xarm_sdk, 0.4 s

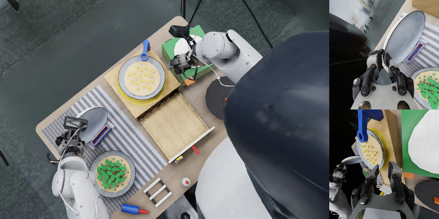R 433 -118 163, 41 43 -80, -32 -76 -57, 26. L 482 309 167, 72 -21 -66, -63 -59 -50, 4. Camera 176 135 1134, 15 -13 -98, -65 -76 0
right.set_servo_cartesian([433.3, -118.3, 162.7, -144.7, -9.7, -29.8])
right.set_gripper_position(183)
left.set_servo_cartesian([482.0, 309.3, 166.7, -142.5, -33.9, -70.2])
left.set_gripper_position(29)

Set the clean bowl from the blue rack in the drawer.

right.set_servo_cartesian([430.5, -120.5, 161.6, -145.2, -9.6, -29.7])
right.set_gripper_position(187)
left.set_servo_cartesian([482.9, 309.1, 170.2, -142.3, -34.0, -70.4])
left.set_gripper_position(0)
